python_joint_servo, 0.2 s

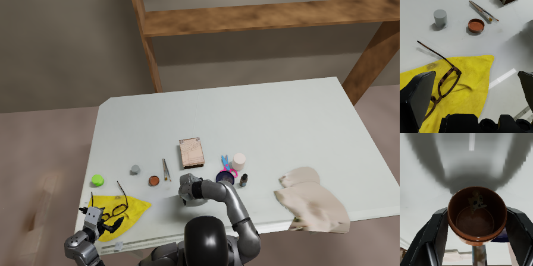R joints -119 -2 104 21 37 78 73, 268 -20 27, 5 -44 -90, 100 9 1, 49. L joints 41 69 85 -4 -38 48 -86, 163 344 152, 71 -41 -57, -48 -88 4, 81. Camera -106 13 1050, 56 -2 -83, -7 -100 -2
right.servo_j([-2.077, -0.039, 1.823, 0.358, 0.640, 1.358, 1.271])
right.gripper.move(0.049)
left.servo_j([0.708, 1.200, 1.478, -0.063, -0.666, 0.840, -1.497])
left.gripper.move(0.081)

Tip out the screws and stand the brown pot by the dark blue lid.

right.servo_j([-2.073, -0.042, 1.824, 0.349, 0.643, 1.359, 1.271])
right.gripper.move(0.040)
